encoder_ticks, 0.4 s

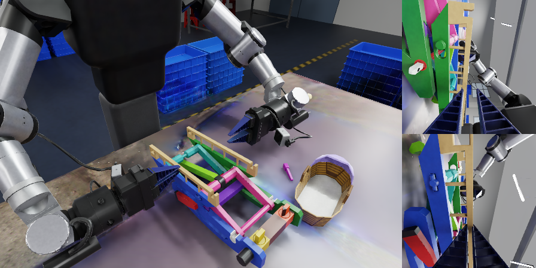R joints -36 -43 44 -50 -156 83 51, 350 -92 116, -4 100 -1, -9 0 100, 9. L joints -36 43 -41 -49 154 84 120, 358 94 126, 4 -100 0, 1 0 100, 23. Camera 720 -321 550, -61 51 -60, 64 77 0
1642,1562,2553,1479,272,2993,2629,9,1635,2538,1579,1485,3801,3005,3415,23

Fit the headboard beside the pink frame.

1644,1562,2553,1477,272,2995,2629,22,1635,2538,1579,1485,3801,3005,3415,24
